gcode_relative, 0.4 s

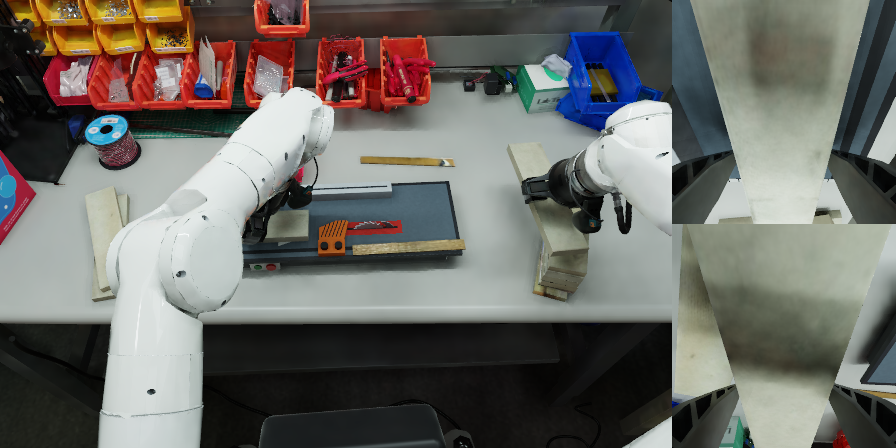R 531 -372 144, 46 2 -89, -6 100 -1, 61. L 554 171 69, 1 41 -91, -100 3 0, 60. Camera -19 0 874, 57 0 -82, -5 -100 -4

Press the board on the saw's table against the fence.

T1 G91 G1 X-9.0 Y-39.2 Z-6.5 A0.7 B0.2 C-15.6 S20.9
T2 G91 G1 X2.8 Y-0.7 Z6.9 A-0.2 B-7.2 C-0.2 S81.2
